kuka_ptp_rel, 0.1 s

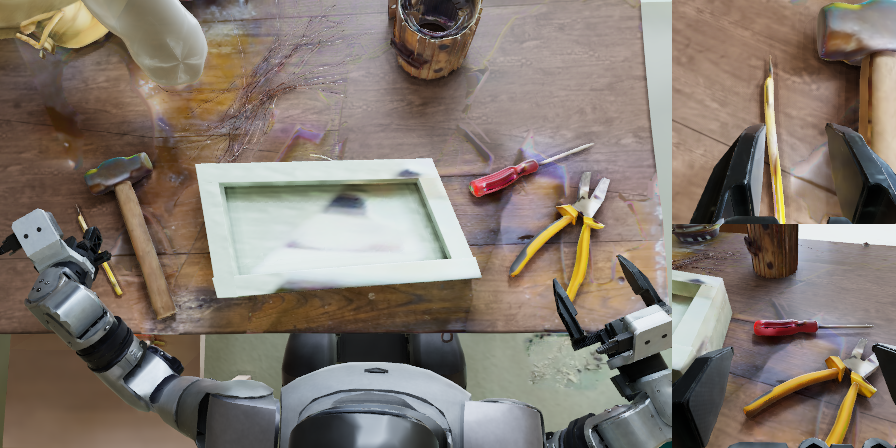R joints 14 -16 -71 -40 18 49 81, 169 -276 144, 89 35 -29, 36 -93 -1, 81. L joints -12 52 46 -2 -2 87 -41, 216 431 60, 56 24 -79, 43 -90 3, 32. Camera 145 -1 858, 12 6 -99, 2 -100 -6

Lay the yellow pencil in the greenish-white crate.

L: PTP_REL {A1 -0.45, A2 0.18, A3 -0.10, A4 0.99, A5 0.14, A6 -0.11, A7 0.23}
